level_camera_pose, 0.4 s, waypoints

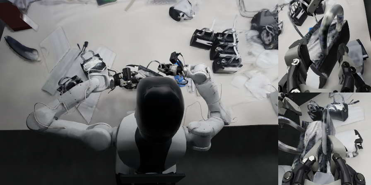R 122 895 463, -94 23 24, 31 33 89, 7. L -17 882 384, 91 33 24, 16 26 -95, 53. Camera 1327, 0 95 32, 100 0 0
R530724366406523524531533589007 L496721346591533524516526405053

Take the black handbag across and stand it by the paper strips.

R564731356414528544551533579000 L463733352576529558547536420054
